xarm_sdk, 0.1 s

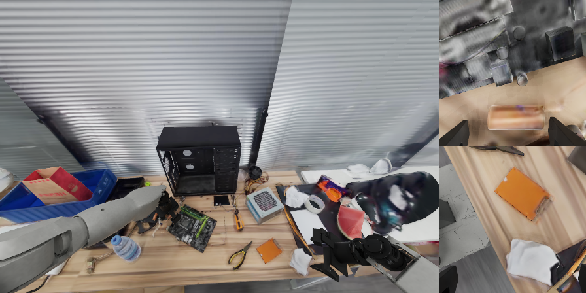R 310 -285 217, 20 45 -87, 90 -43 -1, 89. L 548 339 18, 1 -1 -100, -71 71 -1, 59. Base. Camera 154 60 886, 74 0 -67, 0 -100 0
right.set_servo_cartesian([310.5, -285.1, 217.4, -179.4, -29.7, 64.4])
right.set_gripper_position(841)
left.set_servo_cartesian([547.9, 339.1, 18.0, -179.4, 0.0, -135.1])
left.set_gripper_position(554)
base.move(0.0, 0.0, 0.0)

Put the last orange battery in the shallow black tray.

right.set_servo_cartesian([310.3, -285.2, 217.2, -179.3, -29.7, 64.4])
left.set_servo_cartesian([546.4, 338.2, 16.0, -179.4, -0.1, -135.2])
left.set_gripper_position(556)
base.move(-0.1, 0.0, 0.0)
